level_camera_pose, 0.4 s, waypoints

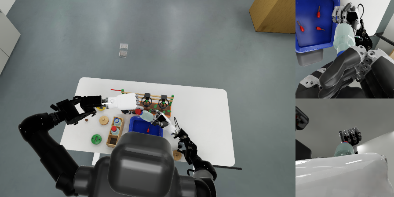R 51 974 361, -54 -84 -5, -34 17 93, 77, tips -37 112 194, -30 208 192, -41 131 146, -61 134 136, -82 139 129. L -34 862 349, 55 76 -35, 83 -54 11, 29, tips 52 110 186, 56 176 197, 56 125 144, 76 130 135, 97 134 126. Camera 1180, 1 90 44, 100 -2 0
R513744340446416495466517593077t500500500i500500500m500500500r500500500l500500500 L492715337555576465583446511029t500500500i500500500m500500500r500500500l500500500

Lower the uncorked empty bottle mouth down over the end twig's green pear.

R505738338447415496465518592069t500501500i499497501 L491715337555576465583446511000
